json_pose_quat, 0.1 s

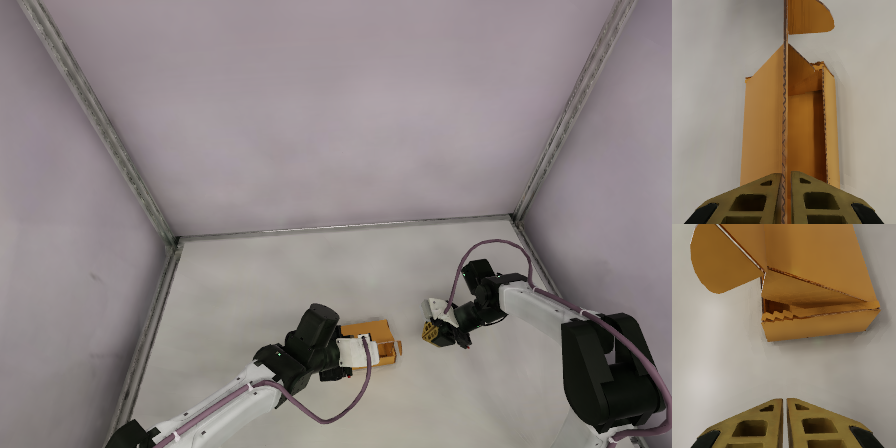R 313 -152 87, -3 73 -68, 100 0 -6, 0. L 280 28 132, 39 -58 -72, -90 -7 -43, 1. Camera -41 63 884, 68 -2 -73, -7 -100 -3
{"right": {"position": [0.313, -0.152, 0.087], "rotation": [0.300, -0.657, -0.638, -0.265], "gripper": 0.000}, "left": {"position": [0.280, 0.028, 0.132], "rotation": [0.061, 0.630, -0.679, 0.372], "gripper": 0.001}}

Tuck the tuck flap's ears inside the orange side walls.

{"right": {"position": [0.315, -0.145, 0.088], "rotation": [0.288, -0.651, -0.646, -0.277]}, "left": {"position": [0.278, 0.028, 0.125], "rotation": [0.043, 0.627, -0.675, 0.387], "gripper": 0.000}}
